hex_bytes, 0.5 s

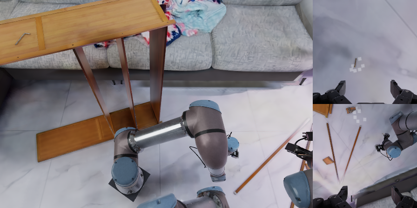R 545 705 190, 24 88 41, -85 -1 52, 87. L 441 1332 342, 3 100 3, 67 -4 74, 87. Camera 1479, 2 87 49, 100 -2 0

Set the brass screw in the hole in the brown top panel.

8008008008008008000007D570997383D8158DD000
